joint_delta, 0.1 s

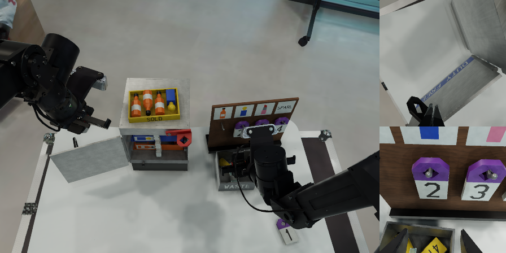R joints 26 99 25 45 19 10, 370 -176 104, 85 8 -51, 10 -99 1, 46. L joints -16 99 88 -63 0 8, 369 200 220, 21 -9 -97, -40 -92 0, 0. Camera -28 -5 780, 57 -3 -82, -4 -100 1

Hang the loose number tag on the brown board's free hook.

R485427507300461506501
